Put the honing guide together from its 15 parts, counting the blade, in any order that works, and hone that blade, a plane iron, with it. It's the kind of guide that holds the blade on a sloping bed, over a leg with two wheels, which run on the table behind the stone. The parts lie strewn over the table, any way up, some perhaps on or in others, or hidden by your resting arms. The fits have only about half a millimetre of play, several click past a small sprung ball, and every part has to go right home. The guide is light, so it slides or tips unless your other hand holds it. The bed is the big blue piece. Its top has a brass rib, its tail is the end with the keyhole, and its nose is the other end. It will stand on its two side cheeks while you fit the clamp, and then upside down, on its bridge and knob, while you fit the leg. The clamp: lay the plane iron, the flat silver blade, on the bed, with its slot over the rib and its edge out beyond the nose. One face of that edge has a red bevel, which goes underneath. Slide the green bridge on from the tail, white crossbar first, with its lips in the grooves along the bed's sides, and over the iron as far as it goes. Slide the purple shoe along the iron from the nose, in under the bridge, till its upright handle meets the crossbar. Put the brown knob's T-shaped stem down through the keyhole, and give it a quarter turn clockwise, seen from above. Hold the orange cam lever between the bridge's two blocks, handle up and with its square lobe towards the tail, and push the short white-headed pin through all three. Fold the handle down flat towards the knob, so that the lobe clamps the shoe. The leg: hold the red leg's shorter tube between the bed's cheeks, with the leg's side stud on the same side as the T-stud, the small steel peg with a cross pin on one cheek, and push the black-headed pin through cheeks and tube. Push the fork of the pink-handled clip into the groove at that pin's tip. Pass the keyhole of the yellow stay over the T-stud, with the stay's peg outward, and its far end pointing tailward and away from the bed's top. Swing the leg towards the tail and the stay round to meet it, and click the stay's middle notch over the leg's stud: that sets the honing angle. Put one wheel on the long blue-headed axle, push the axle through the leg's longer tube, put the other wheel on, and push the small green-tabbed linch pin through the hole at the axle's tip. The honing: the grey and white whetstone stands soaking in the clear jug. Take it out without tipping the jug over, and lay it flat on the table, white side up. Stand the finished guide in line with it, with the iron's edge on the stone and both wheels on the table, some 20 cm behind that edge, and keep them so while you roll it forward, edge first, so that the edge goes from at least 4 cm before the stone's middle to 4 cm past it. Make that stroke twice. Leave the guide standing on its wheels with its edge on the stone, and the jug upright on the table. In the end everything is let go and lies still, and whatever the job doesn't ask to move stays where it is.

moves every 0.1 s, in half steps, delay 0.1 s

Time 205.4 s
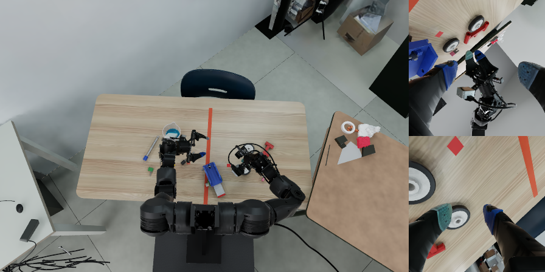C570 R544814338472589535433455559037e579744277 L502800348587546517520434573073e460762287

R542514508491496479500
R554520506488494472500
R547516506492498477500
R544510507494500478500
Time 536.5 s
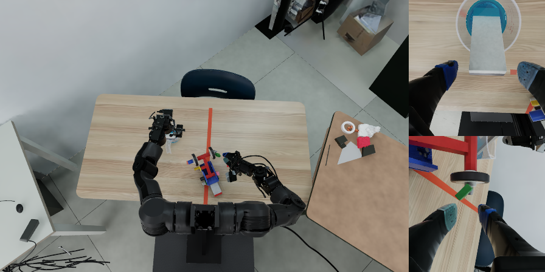C570 R520798334424539552483411543024e580747268 L455799362499600509600502494072e444740306

L500520500
L501520498
L501518498e502498501
L501520498e503498502
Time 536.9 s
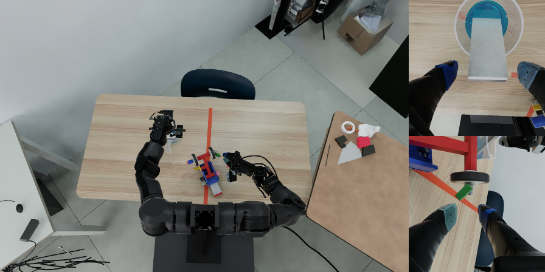C570 R520798334424539552483411543024e580747268 L455802362499600509600502494072e445740306

L500516500500502500500
L501512505
L502514504
L501514503
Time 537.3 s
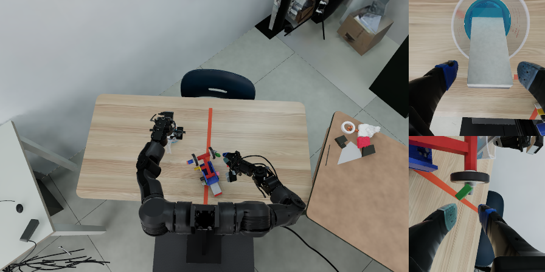C570 R520798334424539552483411543024e580747268 L455806362498600509600502493072e447740306

L503506502
hold
hold
hold
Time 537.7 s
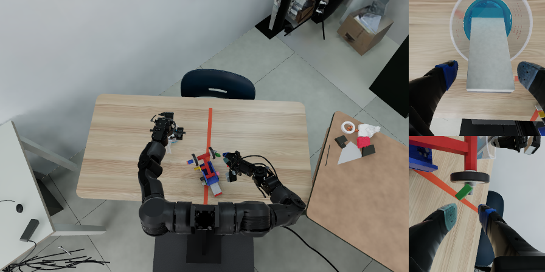C570 R520798334424539552483411543024e580747268 L455807362499600508600502493072e448740307

L499500502500500500460
L499500502500500500460
L501500503502500501460
L500500500502500501460
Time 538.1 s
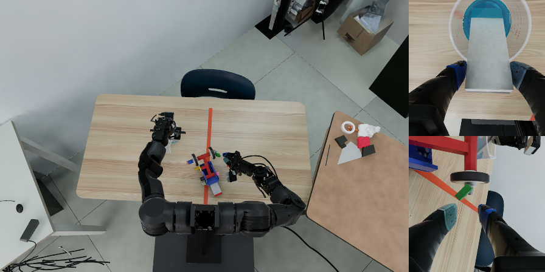C570 R520798334424539552483411543024e580747268 L455807362499600508600502493050e448740307

L500502500500500500460
L500500500501500498460
hold
hold
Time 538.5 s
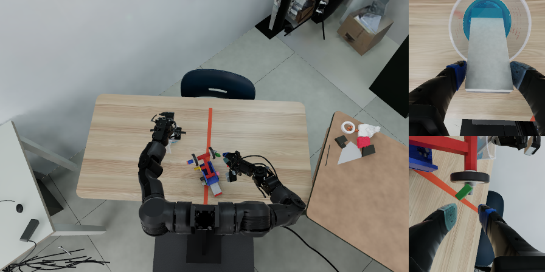C570 R520798334424539552483411543024e580747268 L456807362498600509600502492050e448741307

hold
hold
L500454496
L501406491
L493378492
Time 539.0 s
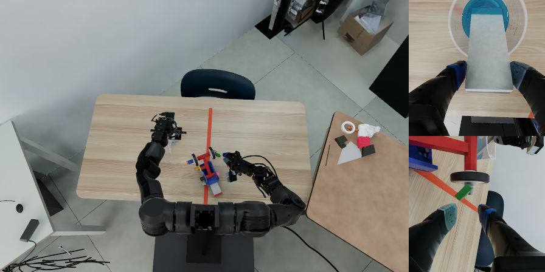C570 R520798334424539552483411543024e580747268 L457802361499600507600502492050e444740306

L484372495507500500490
L481406477522508494490
L481440457532516488490
L471486435529518489490e400492410
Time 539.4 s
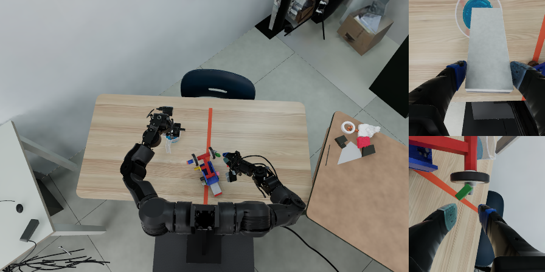C570 R520798334424539552483411543024e580747268 L458781357504598517599498486050e431736300

L464516426526514492490e410488400
L463524428527514493490
L467526428529516489490
L469536425528516491490
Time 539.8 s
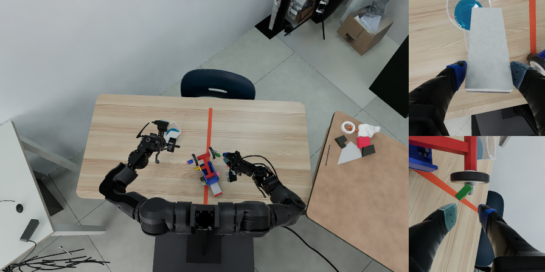C570 R520798334424539552483411543024e580747268 L456782345518591538596492472050e416734283

L469546422525516493490
L475536444511508497490
L475538447511508497490
L485538450524514491490
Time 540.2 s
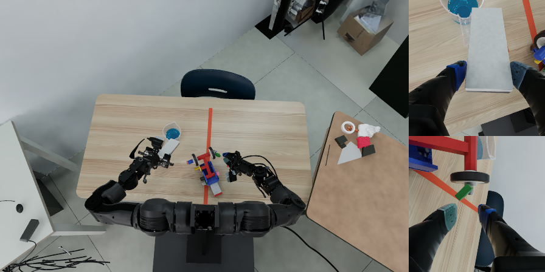C570 R520798334424539552483411543024e580747268 L452788334529582550592491462050e409728268

L485536450515512495490
L481546445511512497490
L486546453522514494490
L487544454517512494490
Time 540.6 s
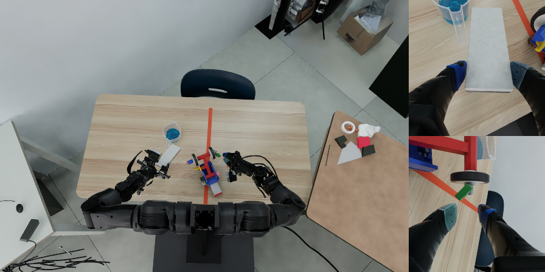C570 R520798334424539552483411543024e580747268 L451795326539571559587492452050e407723264

L492550449513512494490
L495552453519514490490
L501552454519514488490e512548479
L500558452518512489490e518558476
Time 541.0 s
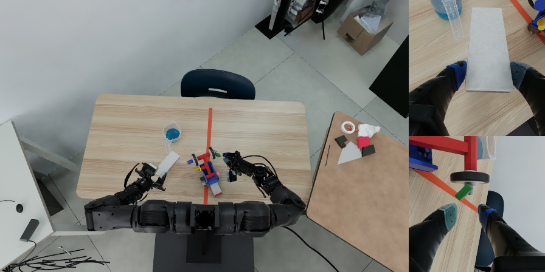C570 R520798334424539552483411543024e580747268 L448804317548561564582496443050e408727262

L498560451519510488490
L503560451516510488490
L506540469509506492490
L511532485507504492490
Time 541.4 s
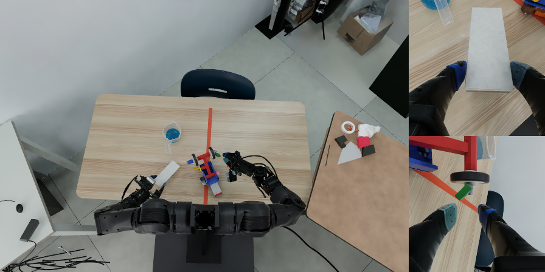C570 R520798334424539552483411543024e580747268 L446815308556551566577499436050e412738258

L509528496509504492490
L506530497507502495490
L508522498507502495490
L511514502508502493490
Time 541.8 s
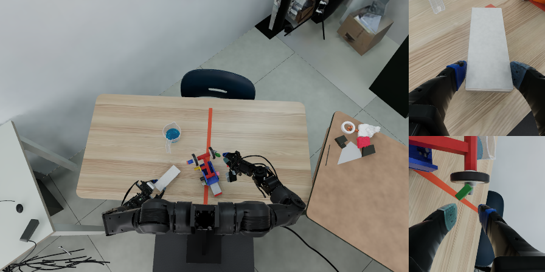C570 R520798334424539552483411543024e580747268 L446822305558548566575500434050e417745258

L508512502506502494490
L508510502505502496490
L507508504505502496490
L507508504506500494490
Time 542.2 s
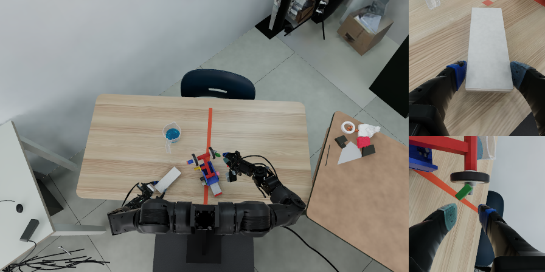C570 R520798334424539552483411543024e580747268 L446825304560546566574500433050e420750258

L507508504507500495490
L510504503505502496490
L510498506
L507494508
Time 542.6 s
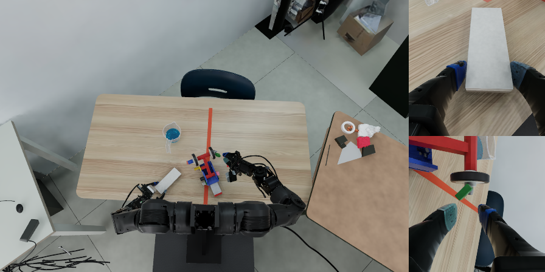C570 R520798334424539552483411543024e580747268 L446827303561544566573501432050e423752259

L505494507
L506494506
L506494506
L504496505
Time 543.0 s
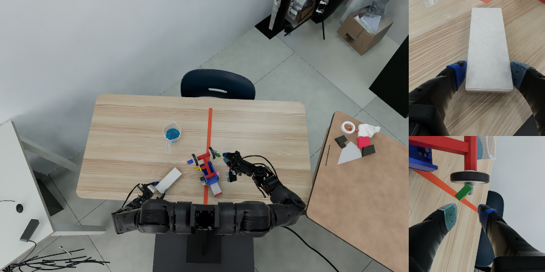C570 R520798334424539552483411543024e580747268 L447827304561543566573501432050e423753259

L502498504
hold
hold
hold
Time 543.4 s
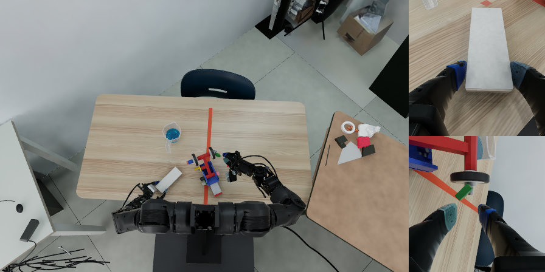C570 R520798334424539552483411543024e580747268 L447827304562542566573501432050e423753260

L500504500
L500508500
L502512501
L503512502498498499490
L503512502
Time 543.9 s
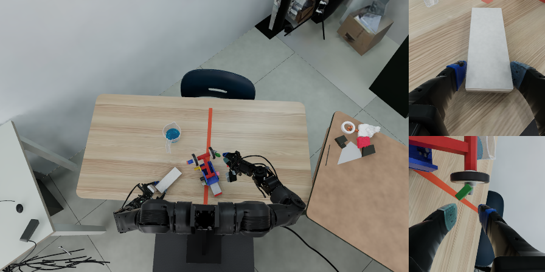C570 R520798334424539552483411543024e580747268 L447828304561543567573501432050e425754260

L502512501
L502512501
L502512501
L502510501
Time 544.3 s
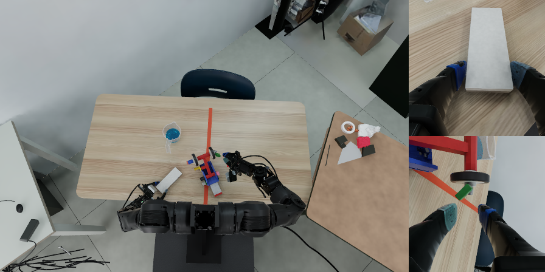C570 R520798334424539552483411543024e580747268 L447830305561542567574500433050e428757261

L503506499
L503506499
L499506497
L499506497
L499506497
L499504497
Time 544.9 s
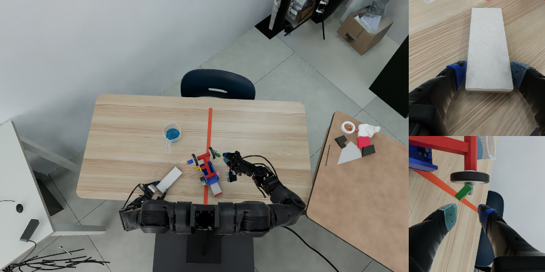C570 R520798334424539552483411543024e580747268 L447830305561541568574500433050e429758262

L499504497
L498504496
L498504496
L498504496
hold
L501496503503500499490
L500490507505498496490
L501492505505498496516
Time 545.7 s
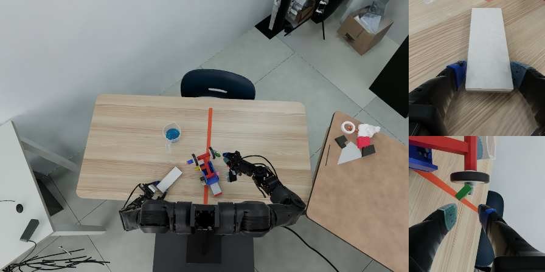C570 R520798334424539552483411543024e580747268 L447830305561541568574500433050e429758262

L500494504504500498516
L501494503503500499513
L501496505
L501496503
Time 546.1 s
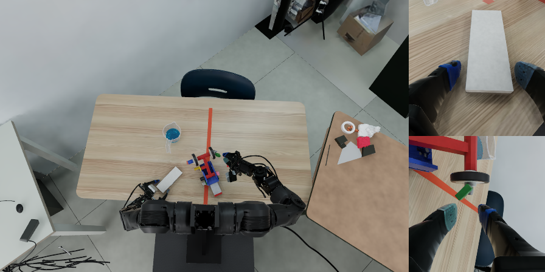C570 R520798334424539552483411543024e580747268 L448830306562539568574500433065e429758262

L497496501
hold
hold
hold
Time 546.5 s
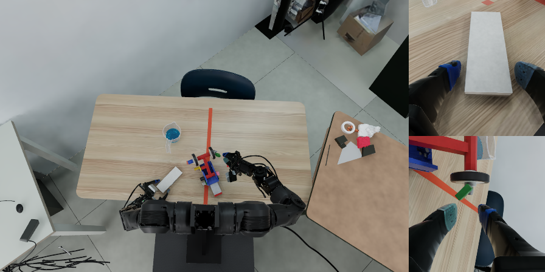C570 R520798334424539552483411543024e580747268 L448829306562539568574500433065e429758262

L487496486
L477492475496500502500
L474494469495500504500
L481494480
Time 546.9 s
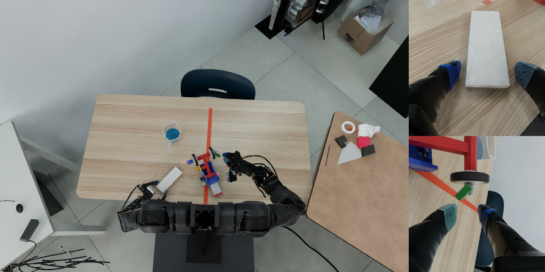C570 R520798334424539552483411543024e580747268 L446828303562540568574500433065e427757261

L487494483
L489492487
L486494485
L486494488
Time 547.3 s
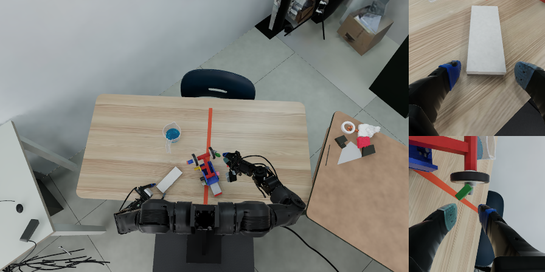C570 R520798334424539552483411543024e580747268 L443827300561541567574500433065e425755259

L488492489
L490492490
L488492489
L493496492
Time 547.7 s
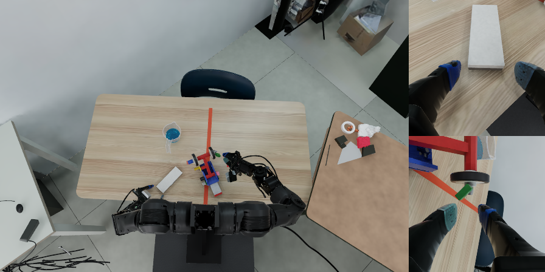C570 R520798334424539552483411543024e580747268 L441826298561541567574500433065e424753258

L496498495
hold
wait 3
R496496495490512506506
R491490492481524510506
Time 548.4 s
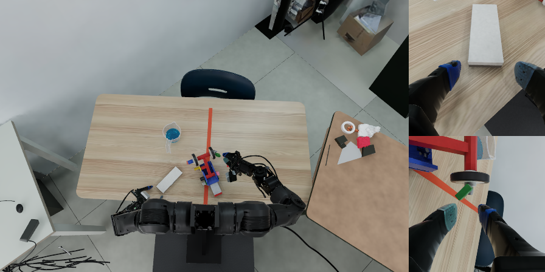C570 R520798334425539553485411544026e580747268 L440826297561541567574500433065e423753257

R487490486477528512500
R487490483477528512500
R487494483478526510500
R487496483478526510500
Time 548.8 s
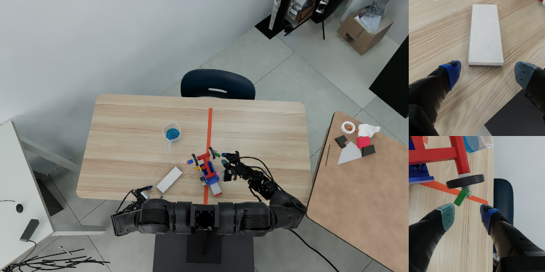C570 R518796332433542561502419558030e581747264 L440826297561541567574500433065e423753257

R487498483477526512500
R484498484476526514500
R484498484476526514500
R481496485477526512500
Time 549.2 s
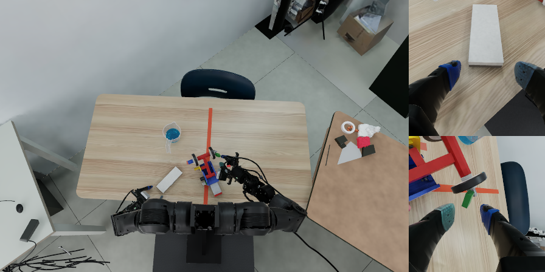C570 R517796330443548567521430568030e580748261 L440826297561541567574500433065e423753257

R482498483477526512500
R479498484478526515500
R481502485478528515500
R481502485479528513500
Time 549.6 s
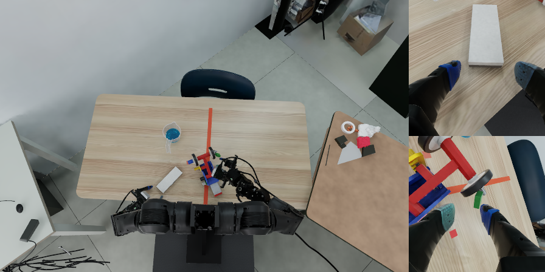C570 R515796327452556568540445573030e578751259 L440826297561541567574500433065e423753257

R481504485479528513500
R480504486478528515500
R482506487478528515500
R482506487478528515500
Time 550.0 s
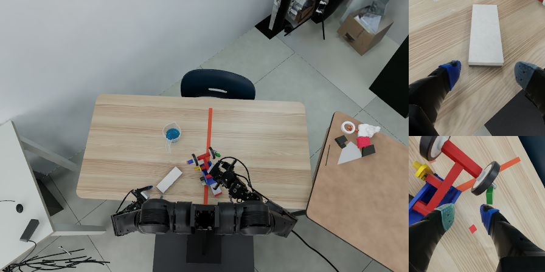C570 R512798324462563567558460571030e573755256 L440826297561541567574500433065e423753257

R481508485478528515500
R481508485478528515500
R481512485478530515500
R482512487479530513500
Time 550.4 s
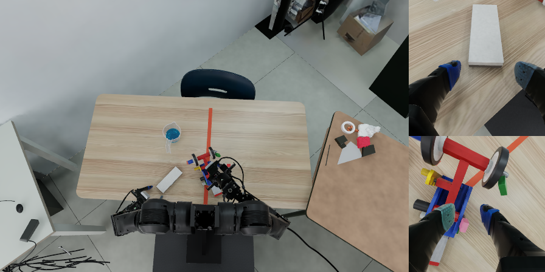C570 R509800321469571564575477562030e567759255 L440826297561541567574500433065e423753257

R482514487479526513500
R485514489480524511500
R489512491484518507500
R491512492489514507500
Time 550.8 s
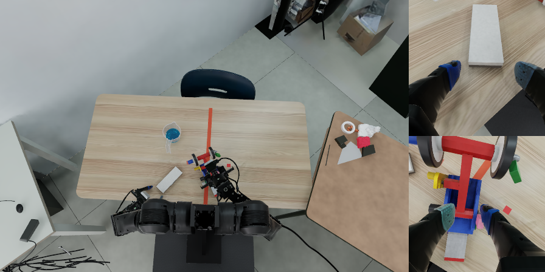C570 R507802318475577559586490550030e561763253 L440825297561541567574500433065e423753257

R492512493489514507500
R493514492487516506500
R491512492487516506500
R494510494493510505500
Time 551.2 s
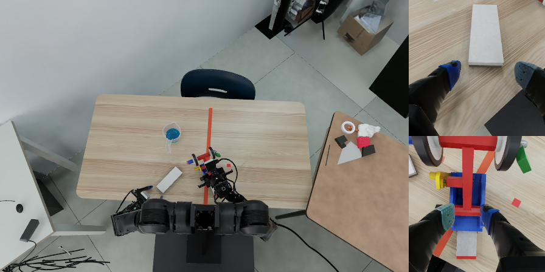C570 R505805317477580555591498541030e557764253 L440825297561541567574500433065e423753257

R497504498
hold
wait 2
R498506503
R498510508
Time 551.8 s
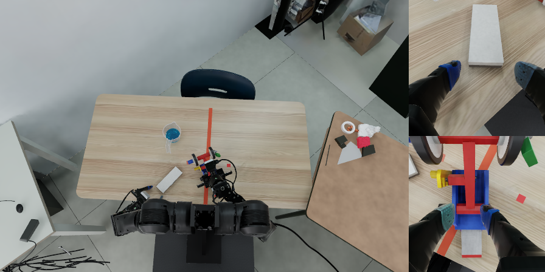C570 R505806316477581554592500539030e556765252 L440826297561541567574500433065e423753257

R497512510
R496510514
R495508513
R495508513
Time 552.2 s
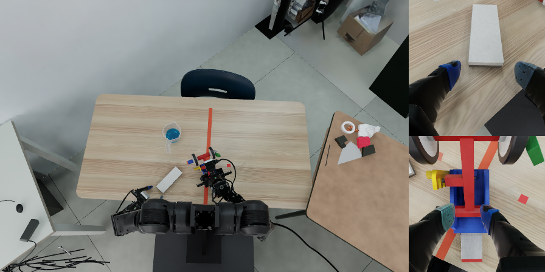C570 R504809317478582553593500538030e555765253 L440825297561541567574500433065e423753257

R495508513
R495510513
R495510513
R495510513
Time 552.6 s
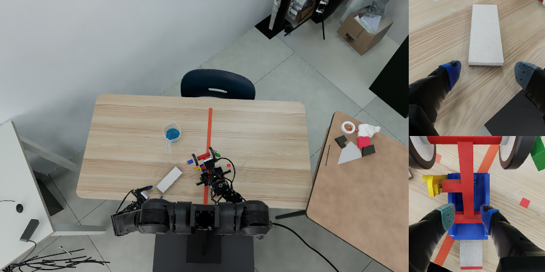C570 R504811319478582553593500538030e553766254 L440825297561541567574500433065e423753257

R495508513
R495508513
R495508513
R495508513
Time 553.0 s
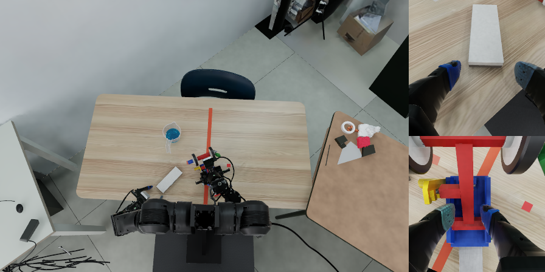C570 R503813321478582553592500538030e552766256 L440825297561541567574500433065e423753257

R495508513
R497506510
R499502506
R497498505
